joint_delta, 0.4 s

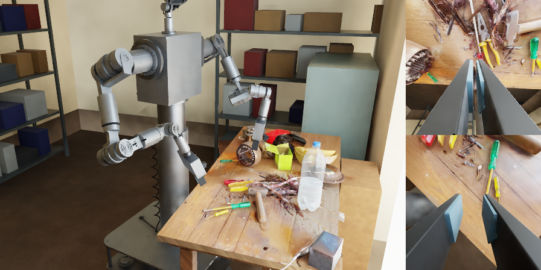R joints 118 -70 1 109 14 -69 -144, 264 -148 139, 24 34 -91, 82 -58 0, 25. L joints -120 -91 147 -86 -34 105 -78, 372 197 199, -16 -6 -99, 28 -96 1, 3. Torso joints 130. Base. Camera 996 -1389 879, -47 81 -34, 86 50 0

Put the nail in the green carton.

R499500500500499500500501 L487638489447474467843497 B500500500
